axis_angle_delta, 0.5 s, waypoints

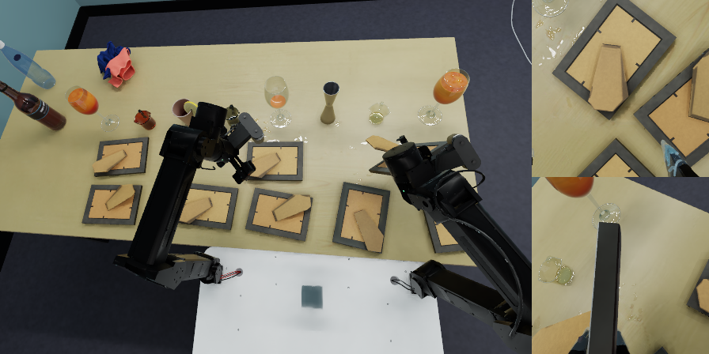R 282 -260 238, 65 -37 -66, -73 -54 -42, 13. L 297 191 227, 29 -23 -93, -78 -61 -9, 82. Camera -14 11 943, 33 14 -93, 5 -99 -13

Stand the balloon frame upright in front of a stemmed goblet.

right position: -2.2 -12.2 -0.5; rotation: -0.08 0.48 -0.88 36.1; gripper: 0.0
left rotation: -0.86 0.37 -0.36 0.1; gripper: 8.1
